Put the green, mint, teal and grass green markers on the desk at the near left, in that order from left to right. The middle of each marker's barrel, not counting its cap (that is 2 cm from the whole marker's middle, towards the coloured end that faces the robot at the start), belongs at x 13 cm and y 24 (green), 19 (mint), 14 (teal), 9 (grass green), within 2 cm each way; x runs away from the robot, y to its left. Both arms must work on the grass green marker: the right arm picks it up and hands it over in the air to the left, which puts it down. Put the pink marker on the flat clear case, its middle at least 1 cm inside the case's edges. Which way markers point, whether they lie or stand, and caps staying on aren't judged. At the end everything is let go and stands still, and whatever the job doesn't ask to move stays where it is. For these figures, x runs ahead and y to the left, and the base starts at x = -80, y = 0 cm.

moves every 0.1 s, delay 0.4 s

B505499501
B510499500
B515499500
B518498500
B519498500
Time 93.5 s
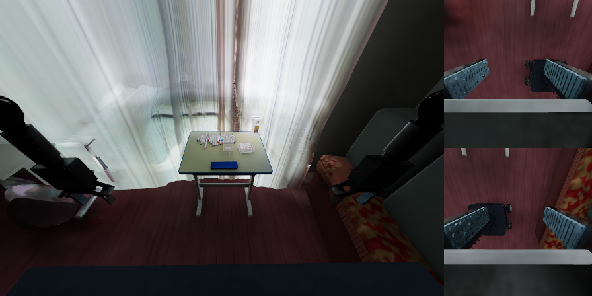C539 R607619318499600500600501501084 L390619320500600504600500502085 E500539

B519497500
B519497500
B518497500
B518497500
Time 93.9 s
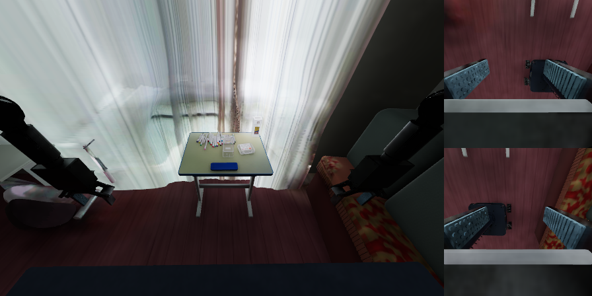C539 R608617315499600500600501501084 L391618318500600504600500502085 E500539

B518497500
B518497500
B519497500
B519497500
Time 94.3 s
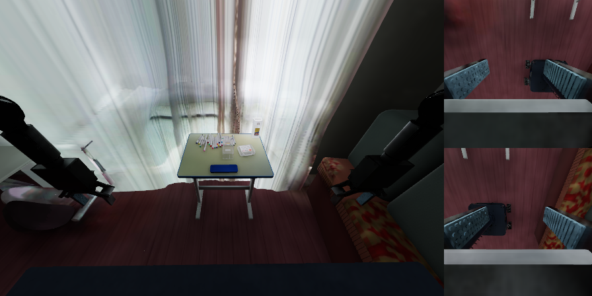C539 R608622319499600500600501502084 L391622319500600504600500503085 E500539

B519497500
B518497500
B518497500
B518497499
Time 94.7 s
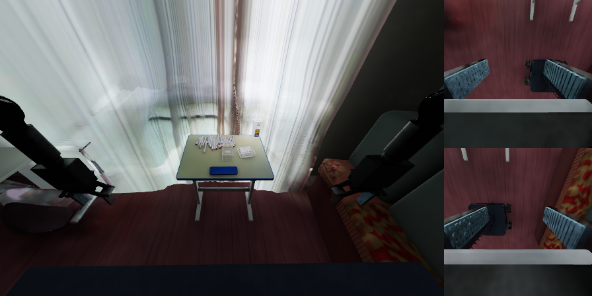C540 R608621315499600500600501502084 L391621315500600504600500503085 E500539

B518497500
B519498500
B519498500
B519498500
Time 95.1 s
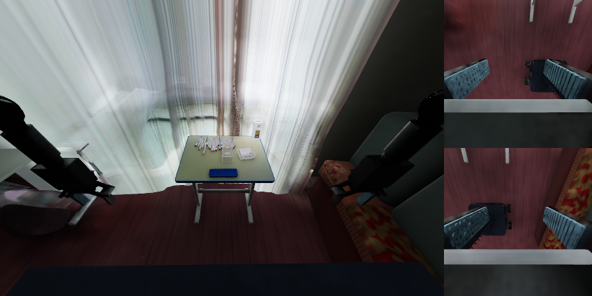C539 R607617317499600500600501502084 L390617318500600504600500502085 E500539

B519497500
B518497500
B518497499
B518497500
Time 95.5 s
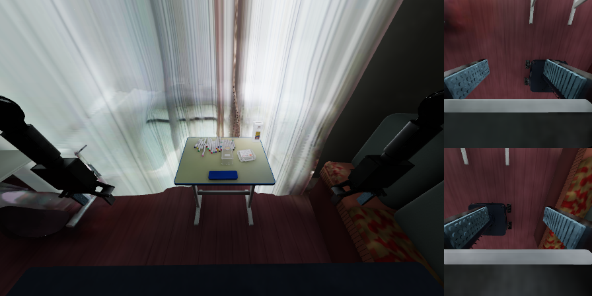C539 R607617316499600500600501502084 L390618317500600504600500502085 E500539

B518497500
B519497500
B519497500
B519497500
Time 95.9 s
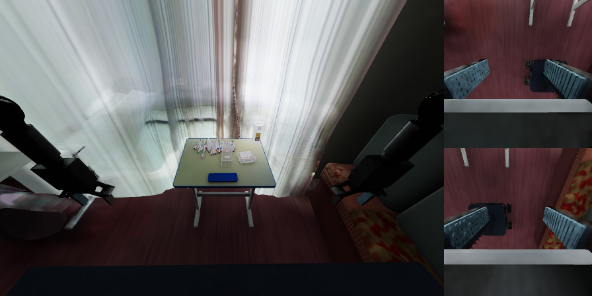C539 R610618318499600500600501502084 L393618318500600504600500503085 E500539

B519497500
B518497500
B518497500
B518497500
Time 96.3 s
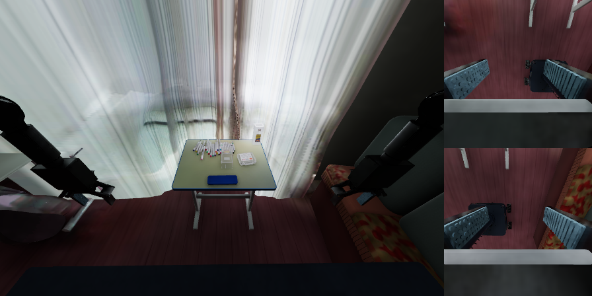C539 R608617314499600500600501503084 L391617313500600504600500503085 E500539

B518497499
B519497499
B519498500
B519498500
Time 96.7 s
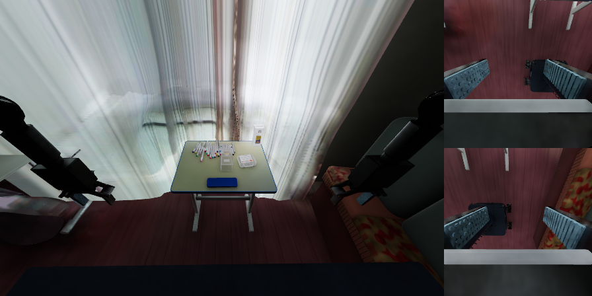C539 R608619317499600500600501501084 L391619320500600504600500502085 E500539

B518498500
B518497500
B518497500
B518497500
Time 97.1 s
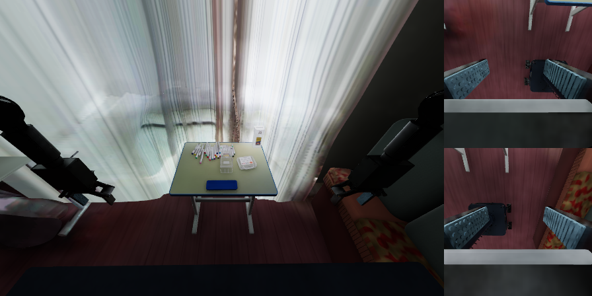C540 R609618315499600500600501501084 L392618316500600504600500502085 E500539

B519497500
B519497500
B519497500
B519497500
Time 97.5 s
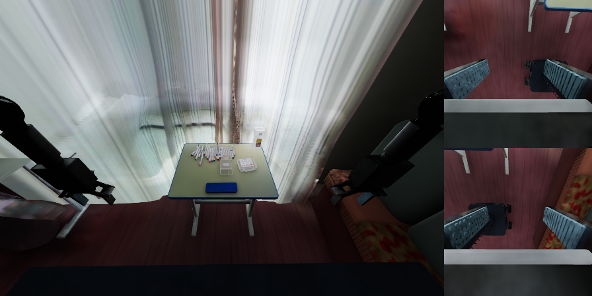C539 R608619319499600500600501502084 L391619318500600504600500503085 E500539

B518497500
B518497499
B518497500
B518497500
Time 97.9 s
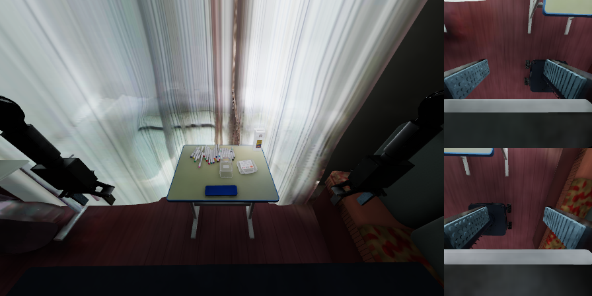C539 R605620317499600500600501501084 L388620319500600504600500502085 E500539

B519497500
B519497500
B519497500
B519497500
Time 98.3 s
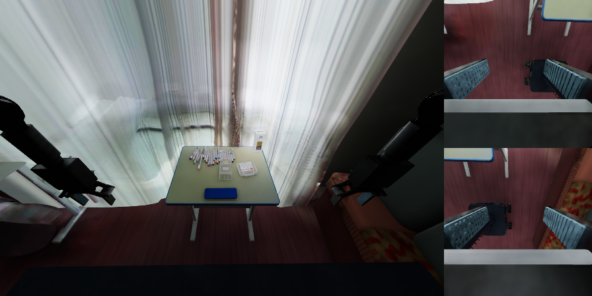C538 R607615317499600500600501502084 L390615317500600504600500503085 E500539

B518498500
B518498499
B518497499
B518497500
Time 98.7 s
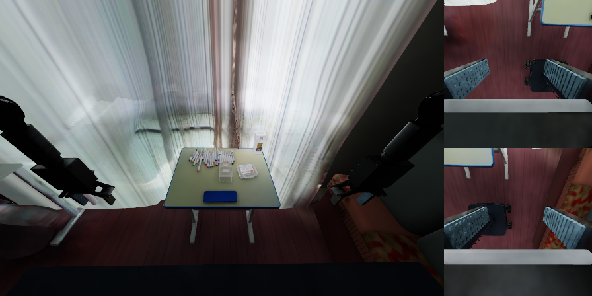C539 R605622321499600500600501501084 L388622324500600504600500502085 E500539

B519497500
B519497500
B519497500
B518497500
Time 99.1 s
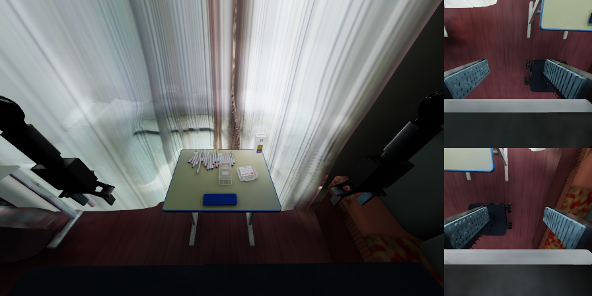C539 R606617317499600500600501501084 L390618320500600504600500501085 E500539

B518497500
B518497500
B518497499
B519497500
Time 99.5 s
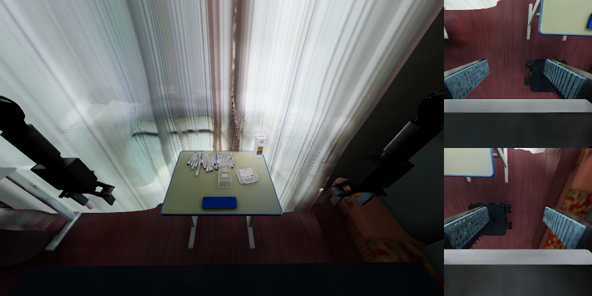C540 R607622318499600500600501502084 L390622318500600504600500503085 E500539

B519498500
B519498499
B519497500
B518497500
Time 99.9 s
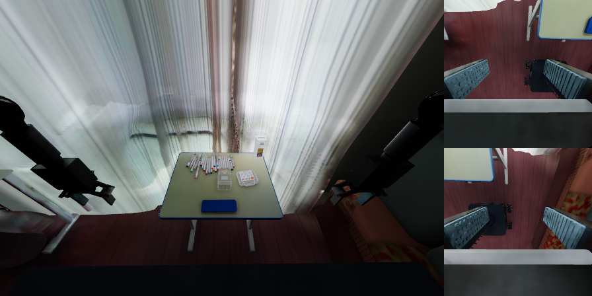C539 R605618322499600500600501502084 L388618322500600504600500503085 E500539

B518497500
B518497500
B518497500
B519497500
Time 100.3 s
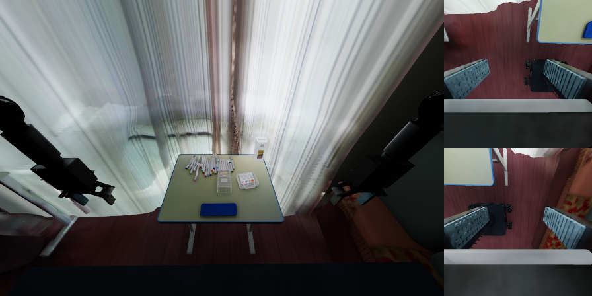C539 R606617318499600500600501502084 L389618318500600504600500503085 E500539

B519497500
B519497499
B519497499
B518497500
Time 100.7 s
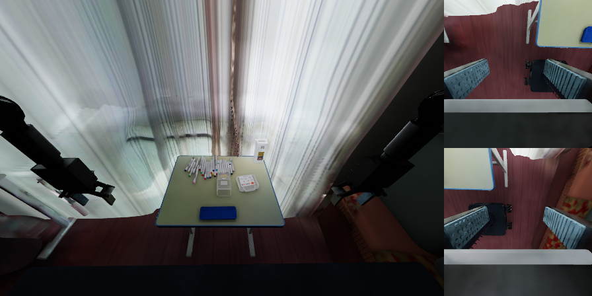C540 R607620318499600500600501502084 L390620318500600504600500503085 E500539

B518497500
B518498500
B518498500
B519498500
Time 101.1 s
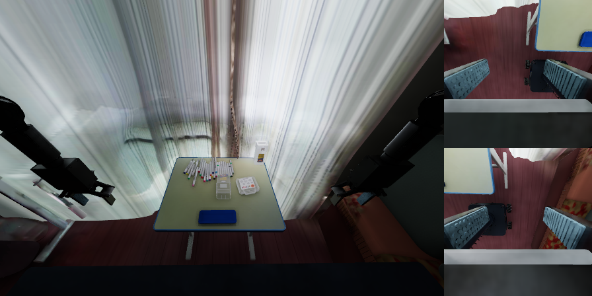C539 R608619319499600500600501502084 L391619318500600504600500503085 E500539

B519497500
B519497500
B519497499
B518497499
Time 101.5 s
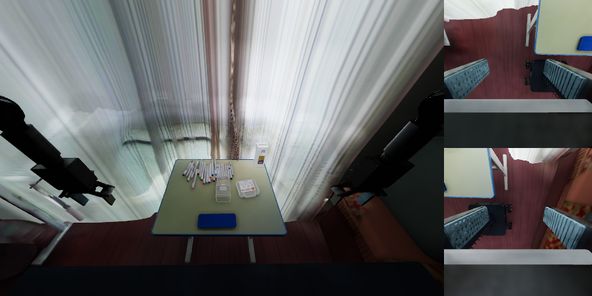C539 R608621319499600500600501502084 L391621319500600504600500503085 E500539

B518497500
B518497500
B518497500
B519497500
